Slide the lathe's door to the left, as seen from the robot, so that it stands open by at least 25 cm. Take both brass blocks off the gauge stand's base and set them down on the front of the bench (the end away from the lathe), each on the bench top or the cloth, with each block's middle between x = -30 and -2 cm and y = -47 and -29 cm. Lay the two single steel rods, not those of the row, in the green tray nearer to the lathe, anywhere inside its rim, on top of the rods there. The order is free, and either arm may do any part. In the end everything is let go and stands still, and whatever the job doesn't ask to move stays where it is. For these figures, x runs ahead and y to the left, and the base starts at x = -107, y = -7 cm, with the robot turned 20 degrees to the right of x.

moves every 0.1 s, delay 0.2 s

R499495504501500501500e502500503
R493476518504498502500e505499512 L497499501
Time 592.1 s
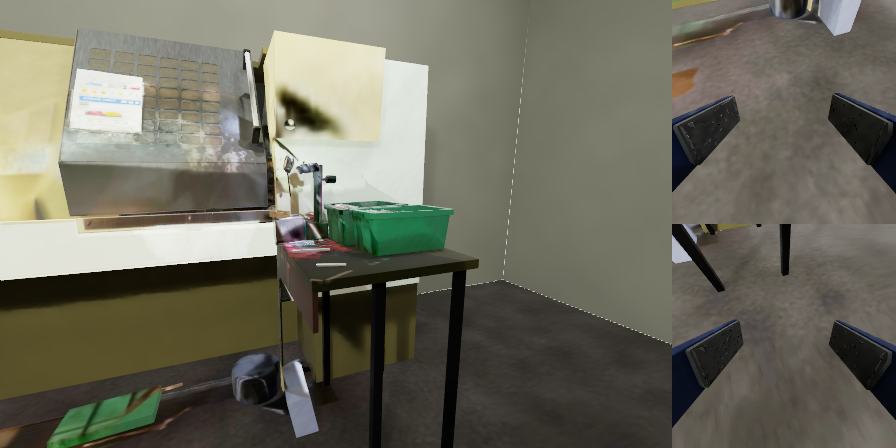C509 R598695372500568573600500500086e601643244 L402697370499569573600500501087e399643241 E500510

R489455532506496504500e511497524 L497499501
R485431546510495506500e518494536
R481410551512493508500e523489544
R476392550513490508500e528483551
R472376543514487507500e531475556
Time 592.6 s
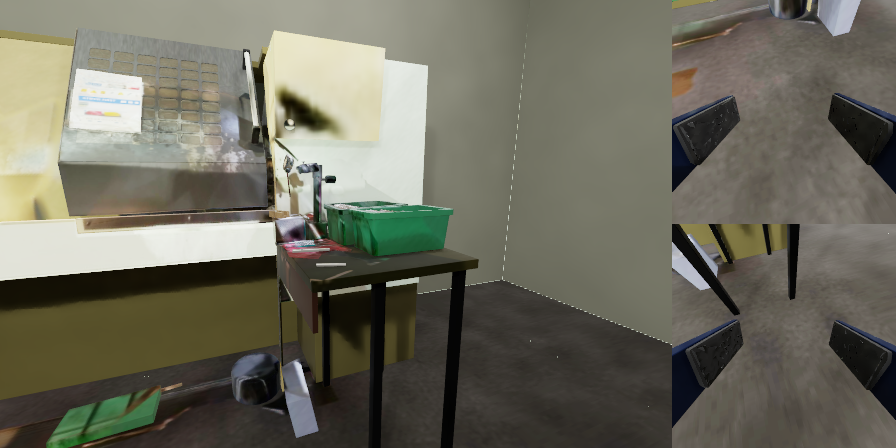C509 R595675386492562578600507505086e607640255 L402696370499569573600500501087e399643241 E500510

R468366530514484506500e534467558
R466362514514482504500e535458557
R465363496514481500500e536450553
R467370477513481497500e537442546
R471382461511481493500e536437539
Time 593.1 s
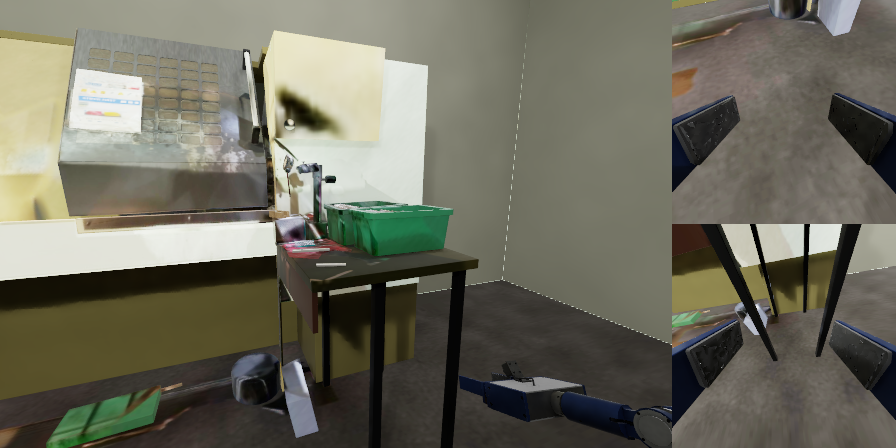C509 R580610401464540584593514534086e623624282 L402696370499569573600500501087e399643241 E500510

R476399448510482490500e534434530
R482417440509484488500e532434519
R489436437507486485500e529437510
R496451438506489484500e525441503
R502465443505492485500e522448496
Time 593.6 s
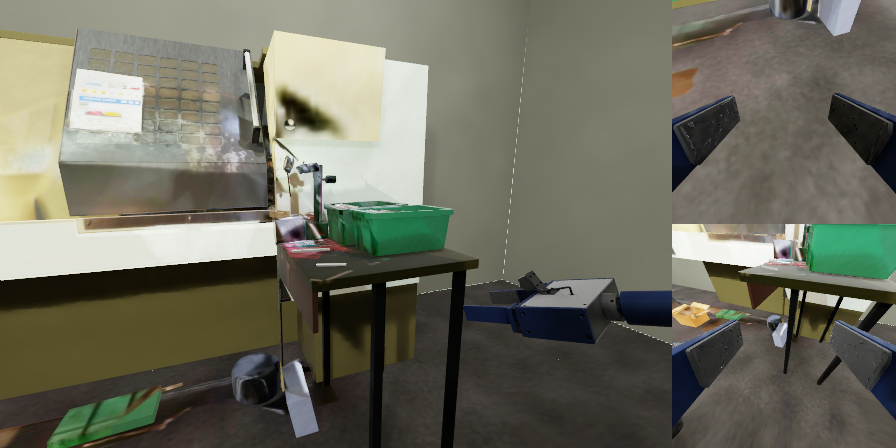C509 R567557377443534575578493562086e641592298 L402697370499569573600500501087e399643241 E500510

R505477451504495487500e519457492
R506485460503497489500e514466491
R506491471503497491500e510476493
R503495483502498494500e506486495
R500498494e502494498
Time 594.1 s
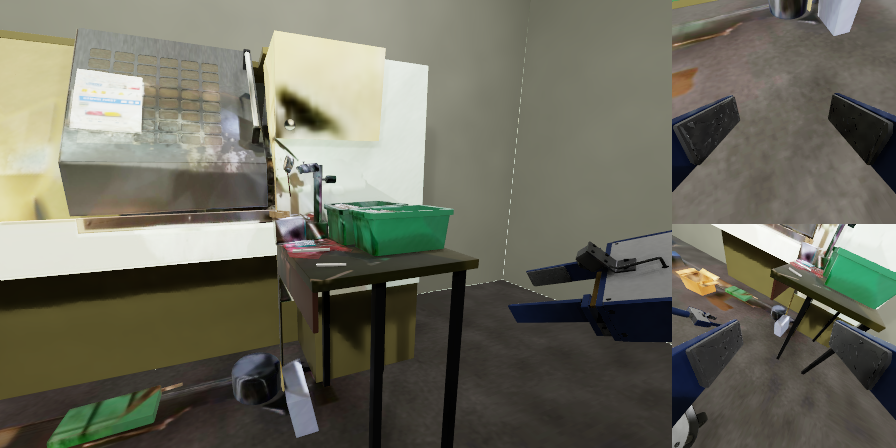C509 R569543353444543571567473569086e651569297 L402697370499569573600500501087e399643241 E500510

R498499498
R498500499
R498500499
R498500500
R498500500
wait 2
L501497504e500500503
L502487513502499498500e500500510
L503472526504499496500e500499519
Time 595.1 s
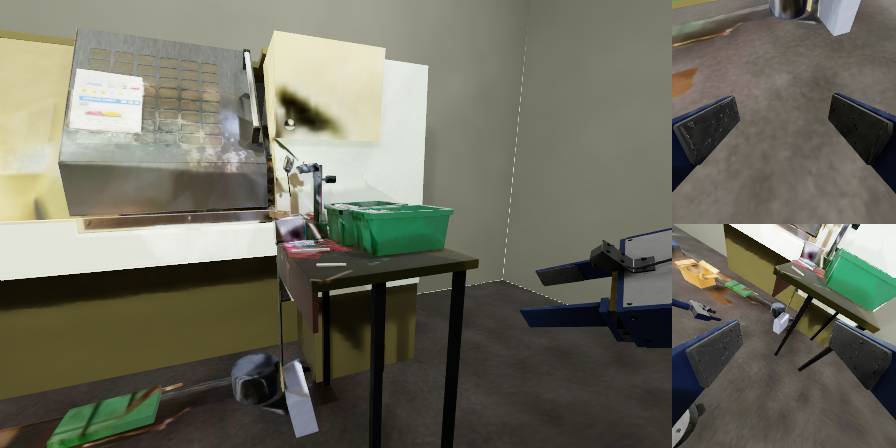C509 R570542348445545571564468570086e652566296 L402696370499569573600500501087e399643243 E500510

L505456538506499495500e500498530
L508440547508499493500e499496539
L511426553509500491500e499492547
L514411555510501490500e499487554
L518397554511503490500e498482558
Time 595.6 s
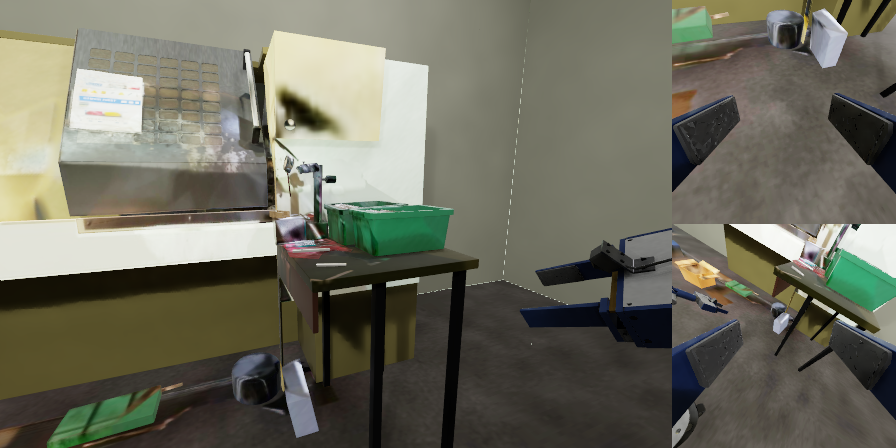C509 R570542348445544571564468570086e652566296 L405676387504561579600490502087e399641256 E500510

L523384549512505490500e498475560
L526374540513507490500e499469561
L529366529514509491500e499462559
L532361516515510492500e498456557
L534359501515512494500e498450553
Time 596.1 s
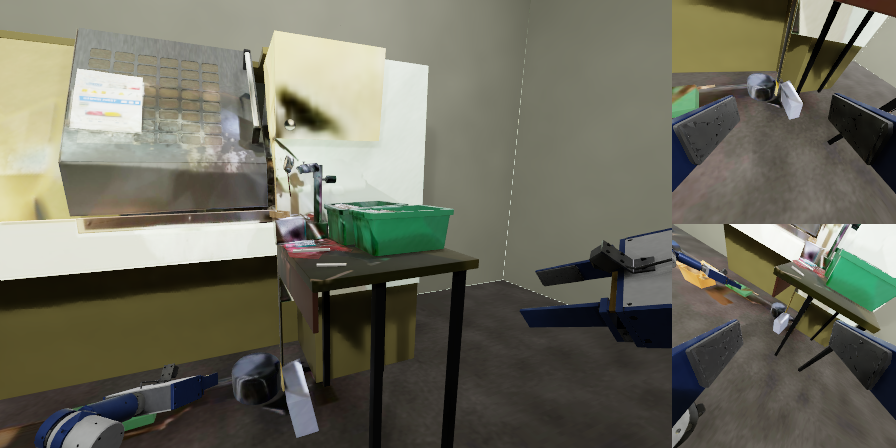C509 R570542348445544571564468570086e652566296 L417618412521542588596473490087e398628286 E500510

L534361486515514496500e498444549
L534367473515515499500e498441543
L533377461515514501500e499440536
L531389451515513503500e499441528
L527403446514513504500e498442522
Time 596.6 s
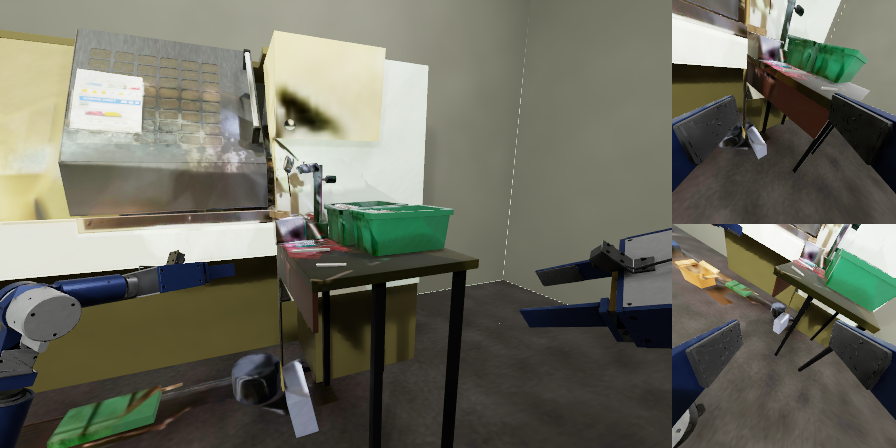C509 R570542348445544571564468570086e652566296 L433554408543518588588471463087e397604310 E500510

L524417444513512505500e499446516
L520431446512509506500e499451511
L517446451511507506500e499458507
L513460458509506506500e499466504
L509473469506504504500e499475502
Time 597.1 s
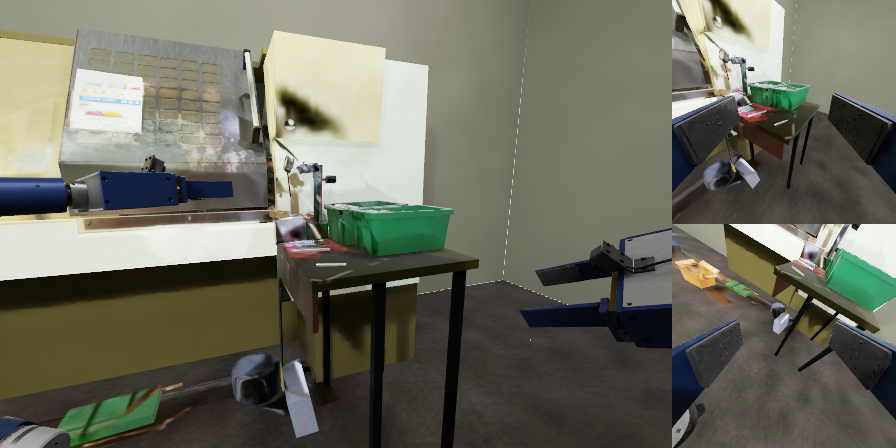C509 R570542348445544571564468570086e652566296 L447503379562501579578492438087e397575321 E500510

L505485482504502502500e500486501
L501494493e500495500
hold
hold
hold
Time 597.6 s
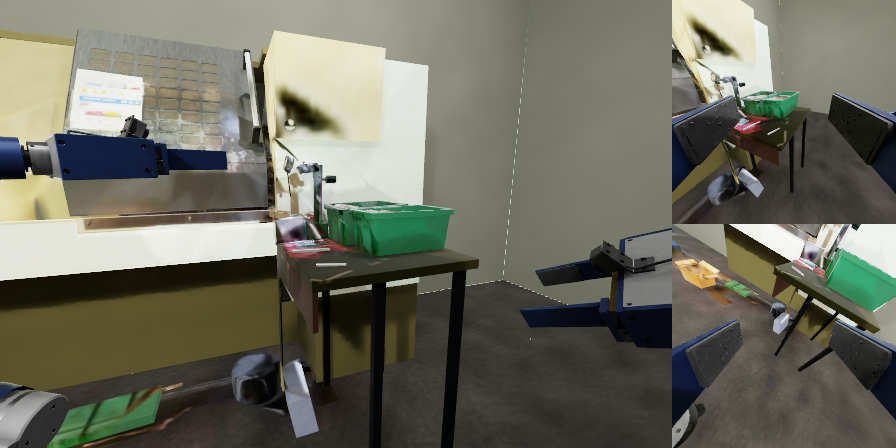C509 R570542348445544571564468570086e652566296 L451494368566498575575501434087e396565322 E500510

hold
R500495497497500498460 L500496500497500502471
R500490493495500495460 L501491500495501504471
R501486493495500494469 L500488501495500505488
R501487493494500494483 L499489501495500505500
R500487493494500494493 L500488500494500505500
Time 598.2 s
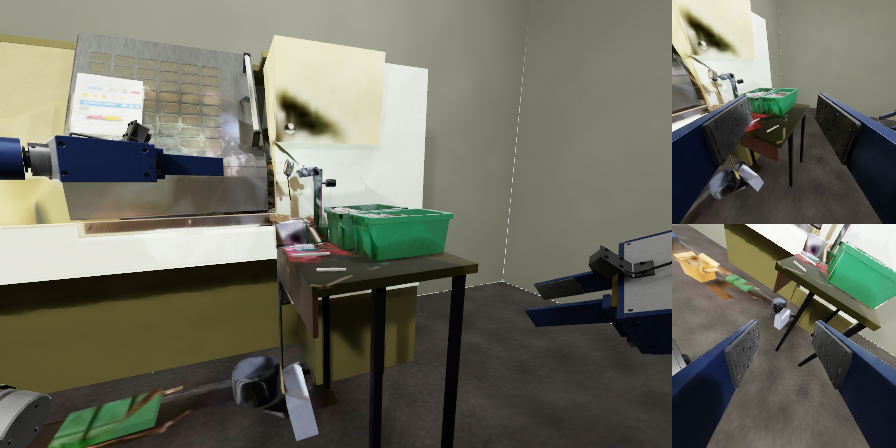C509 R569543345449550570564468570046e650562294 L450495368567504574574501433061e389562322 E500510

R500487494495500495500 L500488501494500505500
R501487493495500495500 L501489501496500503500
R501491496497499497500 L501491500496499504500
R500490496496499496500 L501490500495500505500
R501491494495500495500 L500489500495500504500
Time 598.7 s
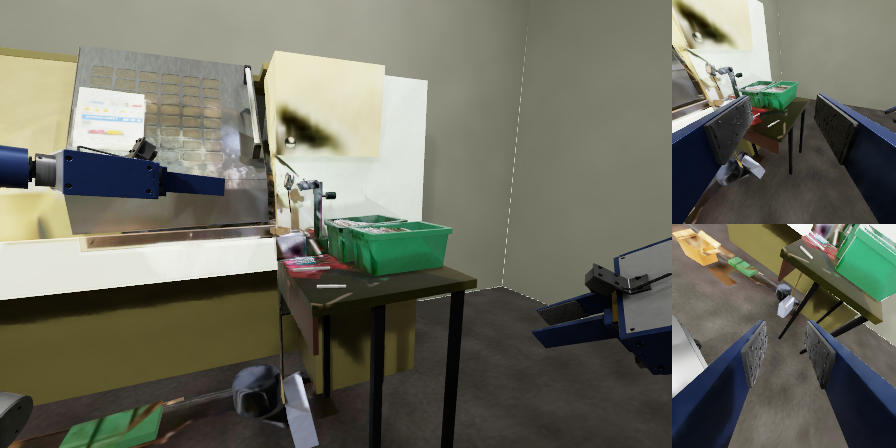C510 R569550343452561563560470574036e648559297 L450503367566513574575501434059e386562319 E500510

R500486493495500494500 L500488500494500504500
R501486493494500494500 L501487500494500505500
R500486494495500495500 L501488500494500505500
R500488493494500494500 L501489500496500504500
R500492496496500496500 L500491500496500504500
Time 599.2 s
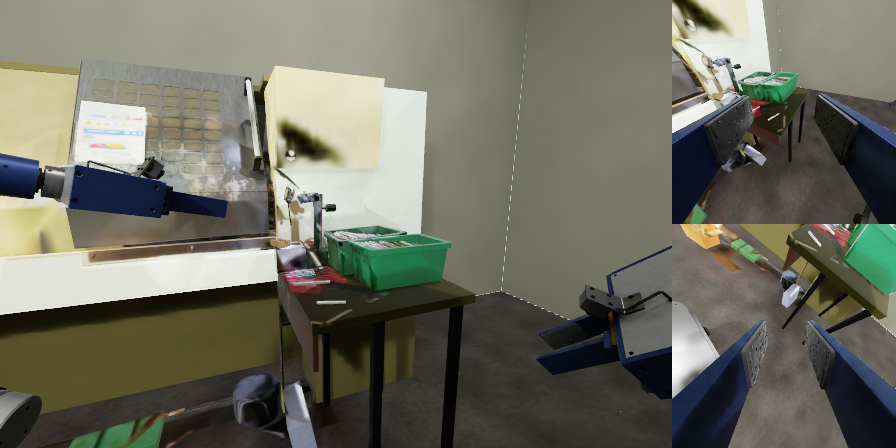C510 R570559338459570558558471576036e646559296 L450512368566523572574501432059e387564321 E500510

R500490496497499496500 L500490500495500504500
R501490494496500495500 L500490500495500504500
R501487493495500495500 L501488500495500504500
R501487493494500494500 L501487500494500505500
R500487494494500494500 L501487500495500505500
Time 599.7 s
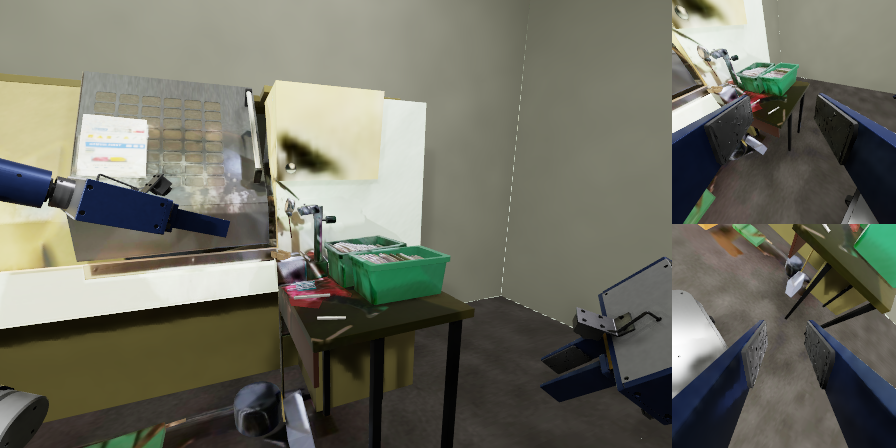C510 R568565336465578551554473579036e641557300 L448519367563533570574501433059e387563320 E500510

R500486494494499494500 L501488500495500504500
R500491496497499497500 L500491500496500503500
R500491495497500497500 L500491500495500504500
R501491494495500495500 L501490500495500504500
R501487494494500494500 L501488500495500505500
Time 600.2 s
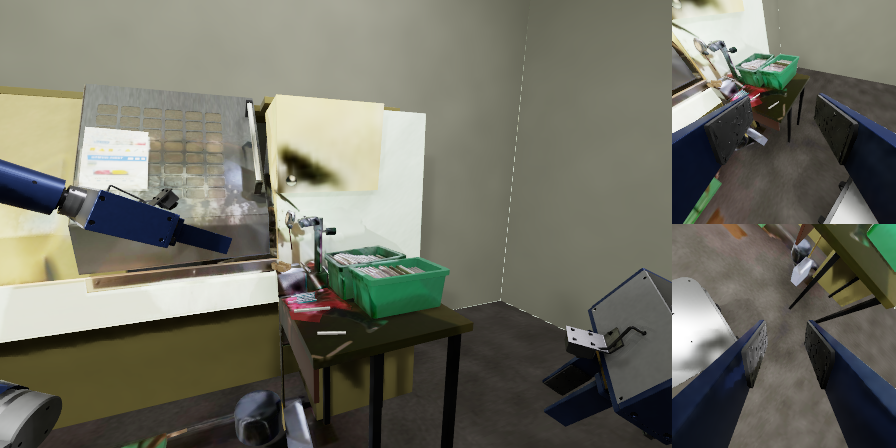C510 R575576332473586543552475582036e644559302 L455530369561543566573500432059e398566324 E500510

R501486493494500494500 L500487500494500505500
R501487493495500495500 L501487500494500504500
R501487493495500494500 L501487500494500505500
R501486493494499494500 L500487500494500506500
R500487493494499494500 L500487500494500505500
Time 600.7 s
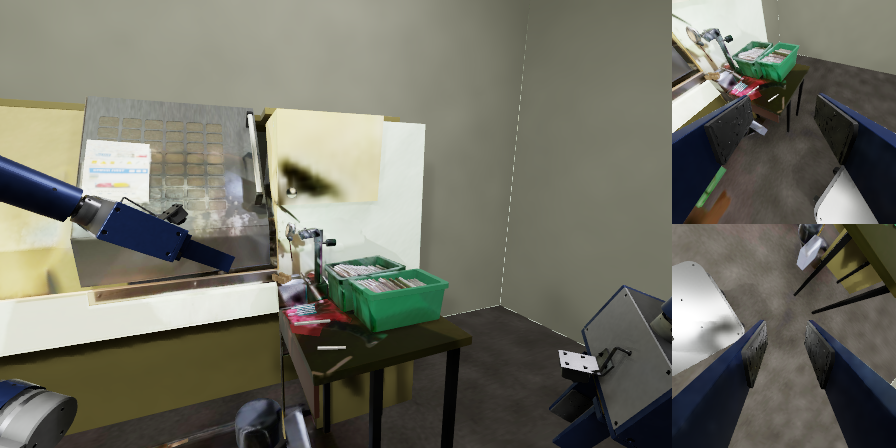C509 R572579329481592534549479585036e636556306 L451534367557553563574500433059e399563321 E500510

R500487493494500494500 L501487500494500505500
R500486493494500494500 L501488500495500505500
R500491496497500497500 L501490500495500504500
R500492496497500497500 L500491500496500503500
R501490494495500495500 L500490500496500504500
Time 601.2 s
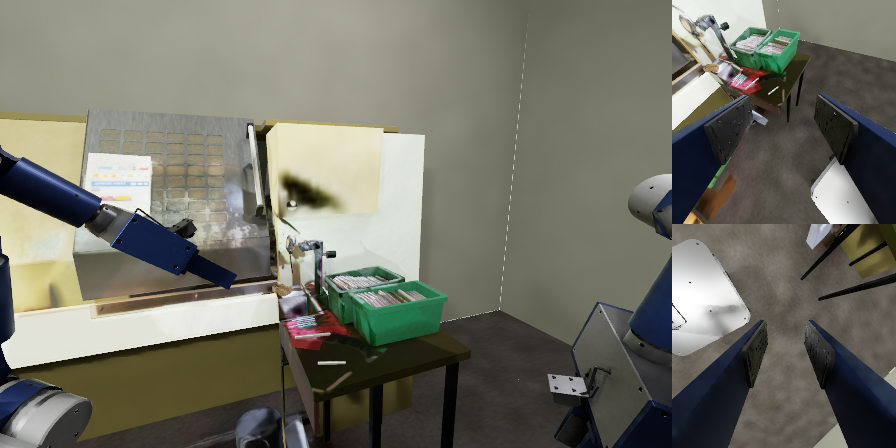C509 R573587327491597524546483587036e632558310 L452542369553562558574500433059e405564323 E500510

R501487493494500494500 L500488500495500505500
R501487493494500494500 L500488500495500504500e512475500
R500492497497500497500e500481500 L501492500497500502500
R500497499e504490498 L501497500
hold
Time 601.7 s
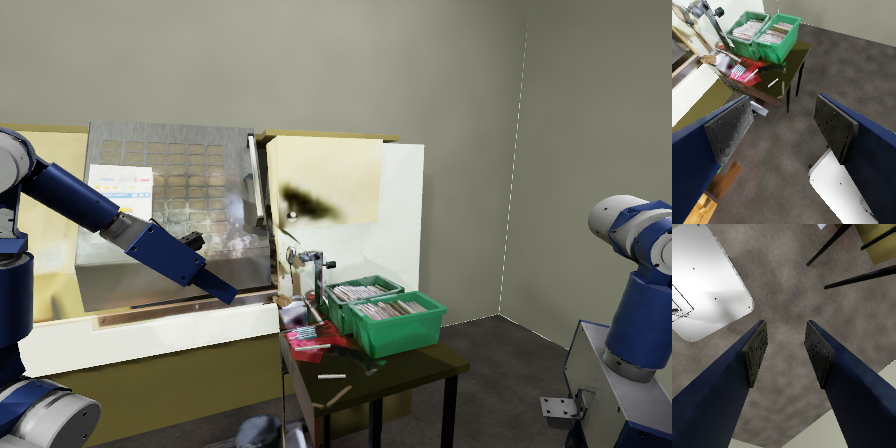C509 R570594323499599516545486588036e625561311 L449550369548570552574500432059e405565323 E500510

hold
hold
E500658
E500658
E500616
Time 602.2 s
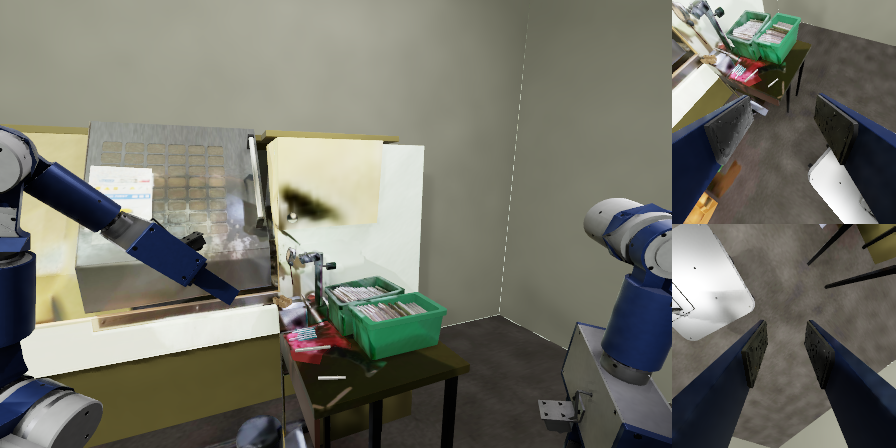C509 R570595323499599515545487588036e626560311 L449550369548571552574500432059e405565323 E500513

E500546
E500508
hold
hold
B505500502
